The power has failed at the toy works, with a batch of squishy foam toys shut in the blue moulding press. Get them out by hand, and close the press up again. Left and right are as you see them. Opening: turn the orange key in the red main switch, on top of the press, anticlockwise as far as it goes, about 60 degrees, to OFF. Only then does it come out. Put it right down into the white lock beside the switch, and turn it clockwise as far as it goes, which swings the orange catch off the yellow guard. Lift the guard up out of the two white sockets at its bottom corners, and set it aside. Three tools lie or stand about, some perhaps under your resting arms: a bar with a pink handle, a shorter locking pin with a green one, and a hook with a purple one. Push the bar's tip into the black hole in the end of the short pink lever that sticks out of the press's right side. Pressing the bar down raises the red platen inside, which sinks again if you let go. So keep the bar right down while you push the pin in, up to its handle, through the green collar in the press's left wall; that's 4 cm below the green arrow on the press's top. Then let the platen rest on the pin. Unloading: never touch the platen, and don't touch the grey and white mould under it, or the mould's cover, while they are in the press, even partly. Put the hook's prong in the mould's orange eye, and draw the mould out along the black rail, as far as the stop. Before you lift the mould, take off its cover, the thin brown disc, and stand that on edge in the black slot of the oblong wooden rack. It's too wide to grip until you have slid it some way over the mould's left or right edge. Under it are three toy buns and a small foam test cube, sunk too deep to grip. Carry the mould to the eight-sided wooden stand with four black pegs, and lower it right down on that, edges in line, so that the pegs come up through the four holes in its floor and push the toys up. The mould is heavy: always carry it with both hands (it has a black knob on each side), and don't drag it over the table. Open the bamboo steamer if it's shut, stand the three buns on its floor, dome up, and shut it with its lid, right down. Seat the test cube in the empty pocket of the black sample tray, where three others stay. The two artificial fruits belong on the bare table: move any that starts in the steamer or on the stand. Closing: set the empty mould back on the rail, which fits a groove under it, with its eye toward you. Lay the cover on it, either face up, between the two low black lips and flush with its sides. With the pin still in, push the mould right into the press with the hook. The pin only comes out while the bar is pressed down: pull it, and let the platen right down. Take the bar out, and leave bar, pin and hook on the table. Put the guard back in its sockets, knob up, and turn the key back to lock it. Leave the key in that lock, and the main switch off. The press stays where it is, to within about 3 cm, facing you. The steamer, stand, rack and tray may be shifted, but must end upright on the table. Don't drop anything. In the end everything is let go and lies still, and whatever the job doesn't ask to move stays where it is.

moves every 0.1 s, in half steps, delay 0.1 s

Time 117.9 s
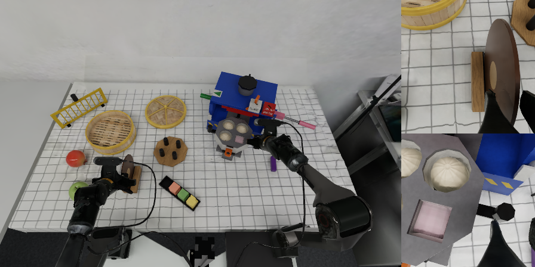C557 R569691364503581559600501495032 L429696326503581559600498497031

L500496500
hold
hold
L504468479
L507440461
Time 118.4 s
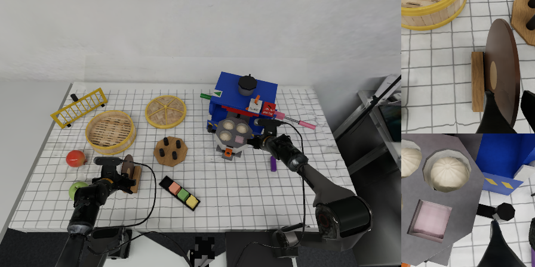C557 R569691364503581559600501495032 L429695325503581558600498497031

L522438466498502499500
L536450483496504500500
L554466505496506500500
L561474521497504501500
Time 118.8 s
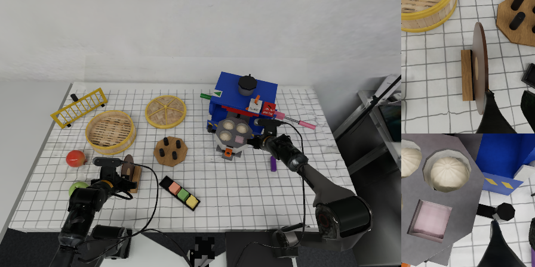C557 R569691364503581559600501495032 L436686321507581558600497492031

L592476539496508503500
L617474552496512503500
L635478570497512501500
L643486581497512501500
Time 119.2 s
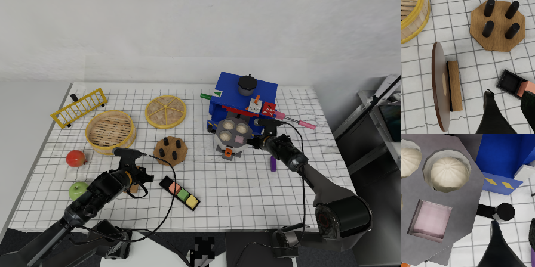C557 R569691364503581559600501495032 L454682329511583555599498485031

L641496596498512499500
L641502605498512499500
L635510613500512500500
L633512617501512498500
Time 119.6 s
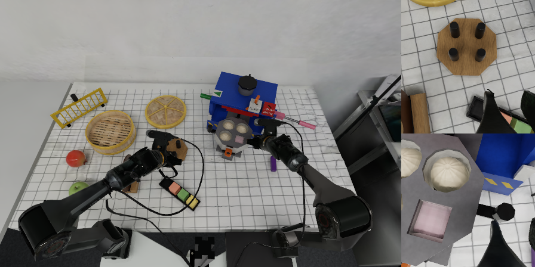C557 R569691364503581559600501495032 L476684346512585551598499479031

L628520618501510498500
L624524621499510497500
L619526623499508497500
L614526623499508497500
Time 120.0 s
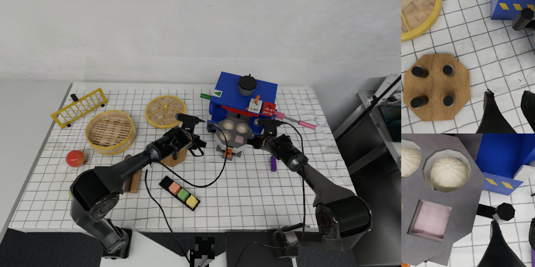C557 R569691364503581559600501495032 L498688367516585550596498473031

L593524603
L575522584
L540514548
L516506522
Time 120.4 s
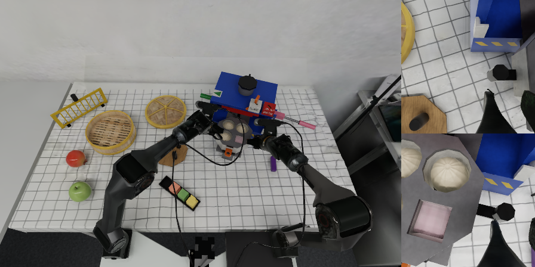C557 R569691364503581559600501495032 L513692382517585550596498471031

L499502506
L498498504
hold
hold
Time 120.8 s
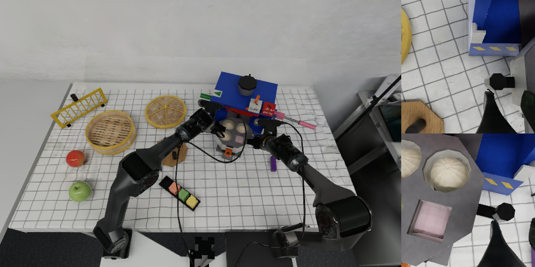C557 R569691364503581559600501495032 L513692382517585549596498471031

hold
hold
hold
hold
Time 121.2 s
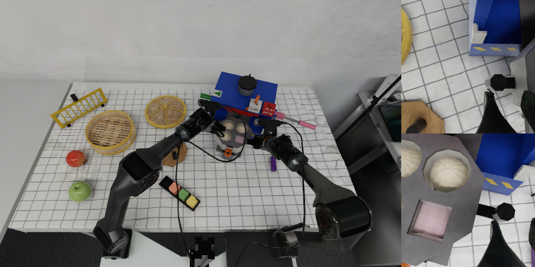C557 R569691364503581559600501495032 L513692383517585549596498471031

hold
R501518512 L502520510
R500536525 L505540521
R500550534 L508556531
R501556537 L511560535
R501538523 L509536525
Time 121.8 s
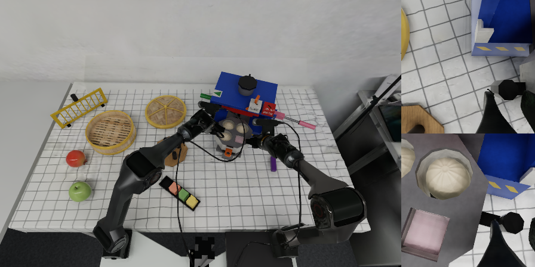C557 R569698369503581559600500496032 L513701386515587548596499472031

R502520510 L508512515
R500506500 L507496508
R502504496 L506494505
R500504496 L505496503
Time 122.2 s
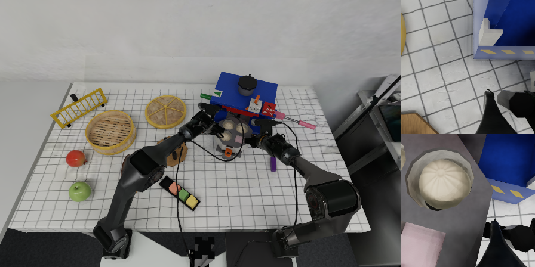C557 R569700371502580560600500496032 L513703388515586548596499472031

R500504496 L505496503
R500504496 L504498502
R500504496 L502498501
hold
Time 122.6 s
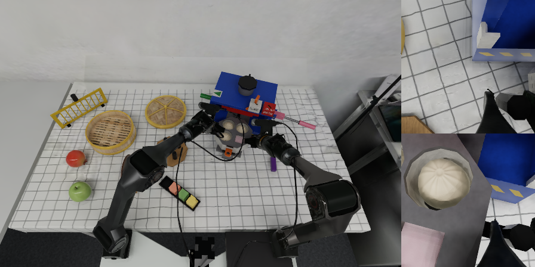C557 R569700370503581559600500495032 L513703388517586549596498471031

hold
hold
hold
R499498502500498500469 L498500499500502500469
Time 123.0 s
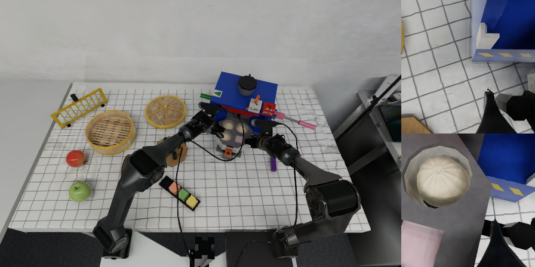C557 R570700370503581559600500495032 L513703388517586549596498471031

R500498500500498500469 L500500500500502500469
R500500500500500500480 L498500499499500502481
R500500500500500500480 L498500499499500502481
R500498500500500500480 L498500499499500502481
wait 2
R491474479502500501490 L490474477500500500490
R479448458504498502490 L480448456503500499490
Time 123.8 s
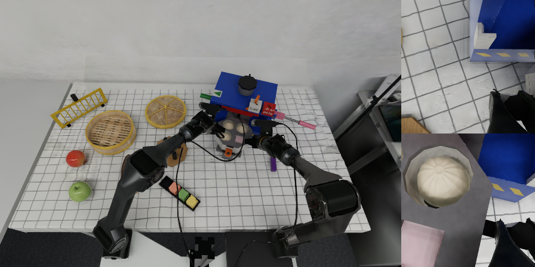C557 R569700370503581559600500495021 L514703388518585549596497471020

R441450453 L437452452
R400460454500500504490 L396458448496496503490
R366480466497502510490 L362480457493492505490
R364486488501502507490 L361488477496492503490
